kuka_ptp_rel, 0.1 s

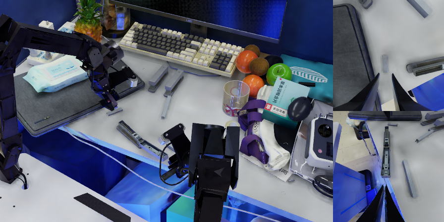R joints 27 87 32 4 -35 -36, 250 -68 42, 19 73 -65, 96 -27 -2, 0. L joints -15 98 65 -42 0 16, 346 213 44, 22 -8 -97, -49 -87 -4, 26. Camera -461 -510 1024, 61 39 -69, 54 -84 0

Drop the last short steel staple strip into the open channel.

L: PTP_REL {A1 0.40, A2 0.36, A3 0.09, A4 0.03, A5 0.00, A6 -0.53}
L: GRIP(26.0)
